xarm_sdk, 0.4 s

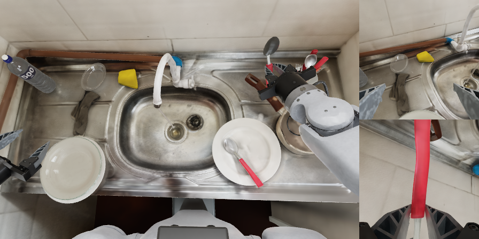R 460 -216 249, 81 22 -55, -38 90 -20, 15. L 253 403 285, 76 -29 -58, -37 -93 -1, 83. Camera 157 1 837, 26 5 -97, 0 -100 -6
right.set_servo_cartesian([459.9, -215.5, 248.9, -160.3, 54.5, -140.7])
right.set_gripper_position(151)
left.set_servo_cartesian([252.8, 402.9, 284.9, -178.8, -54.8, -22.6])
left.set_gripper_position(850)

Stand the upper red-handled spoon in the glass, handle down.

right.set_servo_cartesian([477.1, -327.6, 242.4, -150.7, 66.7, -138.0])
right.set_gripper_position(0)
